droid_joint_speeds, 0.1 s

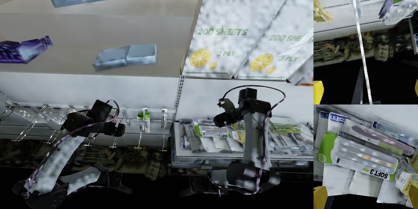R joints -15 82 96 -83 -7 -38, 286 -369 287, 37 2 -93, 38 -91 13, 85. L joints -24 63 81 -83 -5 -14, 203 235 281, 41 -9 -91, -16 -99 3, 94. Camera -99 -8 882, 62 2 -79, 5 -100 1

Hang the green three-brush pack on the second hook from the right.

[-0.01, 0.11, -0.05, 0.03, 0.01, -0.45, 0.11, -0.83, -0.09, -0.12, -0.02, -0.22, -0.64, 0.00]
